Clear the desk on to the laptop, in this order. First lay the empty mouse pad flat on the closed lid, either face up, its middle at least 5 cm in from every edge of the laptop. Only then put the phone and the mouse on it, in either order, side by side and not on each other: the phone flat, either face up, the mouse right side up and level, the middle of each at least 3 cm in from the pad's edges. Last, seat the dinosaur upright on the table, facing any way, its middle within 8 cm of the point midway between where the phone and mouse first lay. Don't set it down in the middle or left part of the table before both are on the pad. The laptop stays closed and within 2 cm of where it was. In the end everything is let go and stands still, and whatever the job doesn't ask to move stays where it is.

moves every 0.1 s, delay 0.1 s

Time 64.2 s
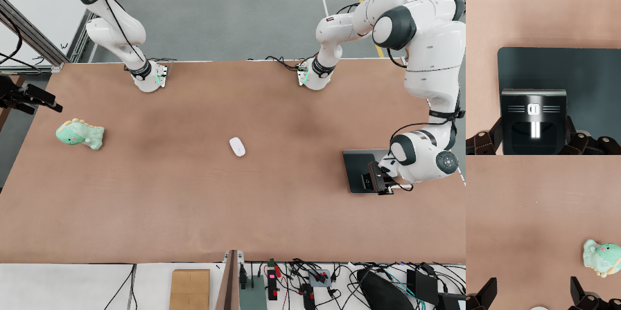C570 R361620331505600507400505497090e364568443 L669728297504600503499497600074e640598395

L494508497498501504490
L496502498498501504490
L496503498498501504490
L496503498498501504490
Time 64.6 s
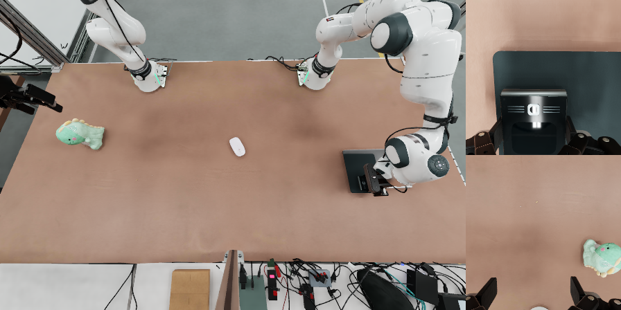C570 R361620331505600507400505497090e364568443 L669731296504600503499497600074e640601393

L496503498498501504490
L496503498498501504490
L496503498498501504490
L496503499498501503490
L496503499498501503490
L496503499498501503490
L496503499498501503490
L496503499498501503490
L496503499498501503490
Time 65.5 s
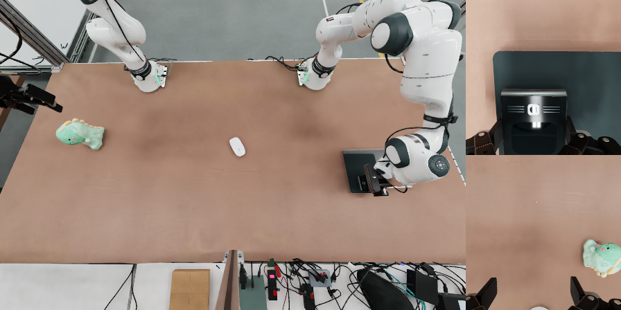C570 R361620331505600507400505497090e364568443 L669731296503600502499498600074e641601393

L496503499498501503490
L496503499498501502490
L496503499498501502490
L498501499499500501516
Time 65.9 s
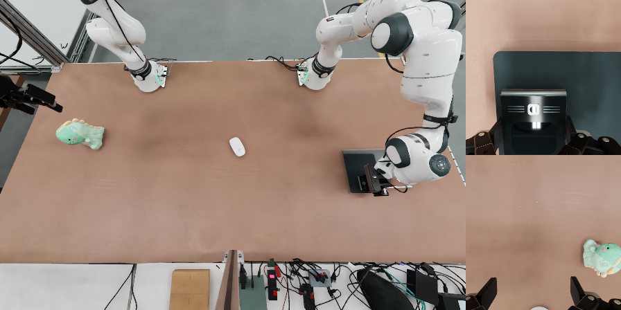C570 R361620331505600507400505497090e364568443 L669731296502600502499498600074e641601393

L500500500500500499516
L500496500500500499516
L500493500500500499513
L500478501
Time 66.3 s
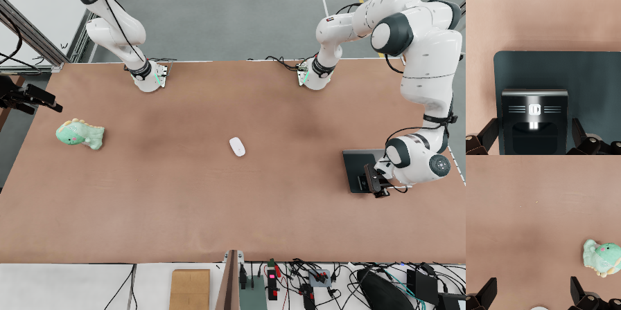C570 R361620331505600507400505497090e364568443 L669731296502600502499498600089e641601393

L500464502
L489448508501502500500
L478434515502504500500
L452445526502509500500
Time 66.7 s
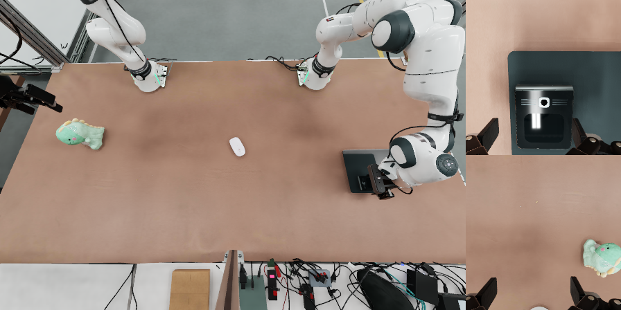C570 R361620331505600507400505497090e364568443 L668722293502600500500500600089e639597396

L430462536502514499500
L415481546502517499500
L410494551503518499500
L413497551502518498500
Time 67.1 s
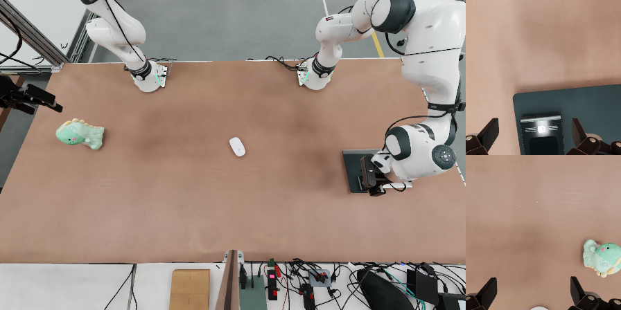C570 R361620331505600507400505497090e364568443 L648713297501600501512499599089e635590401

L417496549501518498500
L420494547500517498500
L421493546500517498500
L422492545499517498500
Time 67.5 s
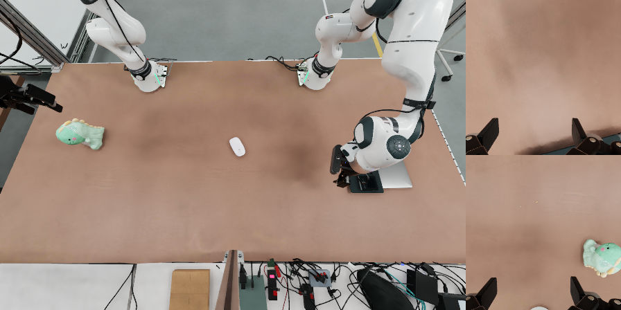C570 R361620331505600507400505497090e364568443 L620714306500600502531498595089e627585407

L422493545499517498500
L422493544499517497500
L423494543499517497500
L424494542499517497500
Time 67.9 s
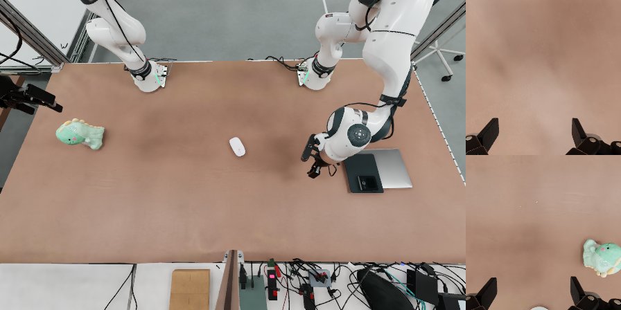C570 R361620331505600507400505497090e364568443 L589714317499600502550499586089e620582411

L425495540499517498500
L426495539499517498500
L426496538499517498500
L425498536499517497500
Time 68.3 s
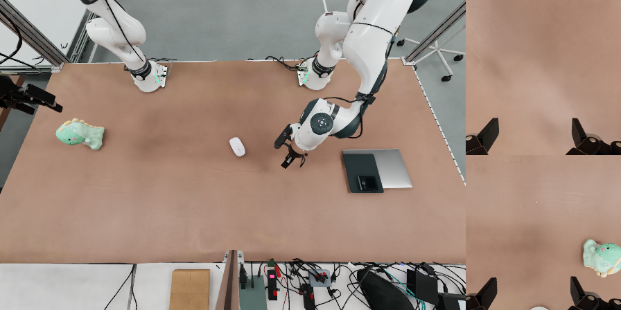C570 R361620331505600507400505497090e364568443 L563713327499600501565500576089e613582413

L424499533499517497500
L422501530499517497500
L421502528500516497500
L421503527500516497500
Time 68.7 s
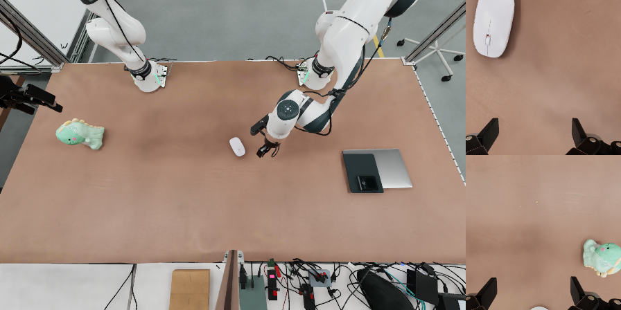C570 R361620331505600507400505497090e364568443 L537712337498600500578501562089e606584413

L420504526500516497500
L425510524500516497500
L430517522499515497500
L454530514499510497500
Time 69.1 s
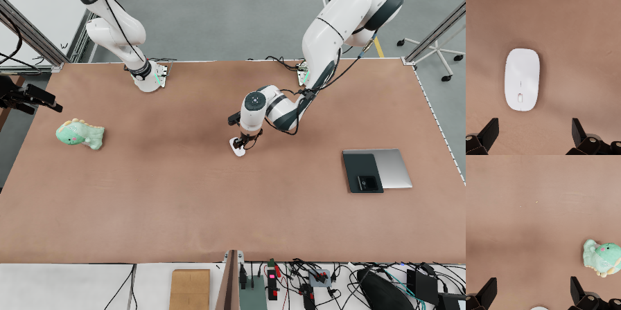C570 R361620331505600507400505497090e364568443 L512714345498600501588502548089e597590410

L476541506500505497500
L494538500500502497500
L502531496
L504517496
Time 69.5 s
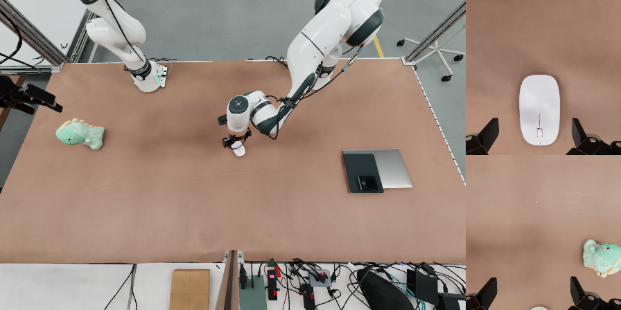C570 R361620331505600507400505497090e364568443 L505725347498600502590500544089e591598406

L504505498498500498500
L503498499497501498500
L504495500497501498500
L504496500497501498500
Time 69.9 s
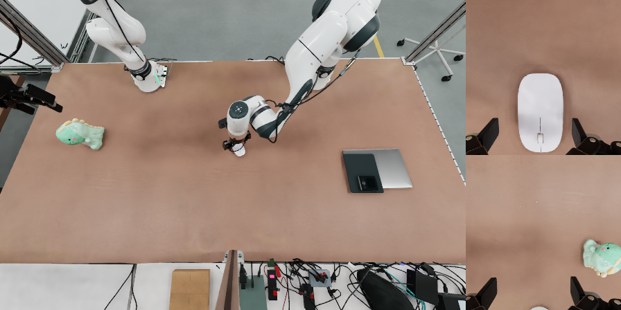C570 R361620331505600507400505497090e364568443 L505727346498600502590501544089e591600405

L505497502498501498500
L505497502498500497500
L505497502498500497500
L505497502498500497500
L505497502498500497500
L505498503498501497500
L505498503498501498500
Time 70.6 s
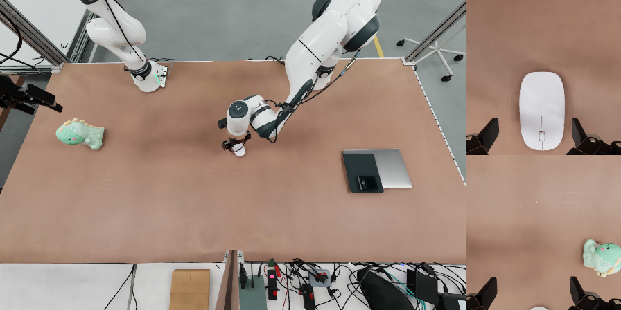C570 R361620331505600507400505497090e364568443 L505727346498600501590501544089e591600405

L505498503
L506498503
L506498503
L506498503
L506498503
L506498503
L506498503
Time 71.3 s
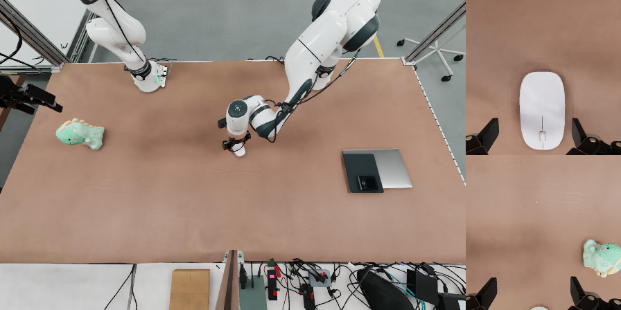C570 R361620331505600507400505497090e364568443 L504727346499600501590501543089e590600405

L505497503
L504497503
L503497502
L502498501
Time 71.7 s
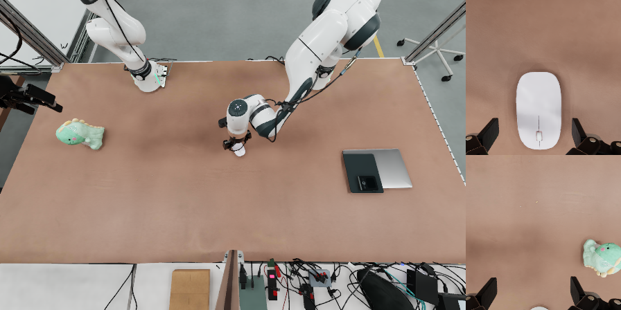C570 R361620331505600507400505497090e364568443 L506727347500600500590500543089e591599405

hold
hold
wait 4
L497506502500499500500
L495514504
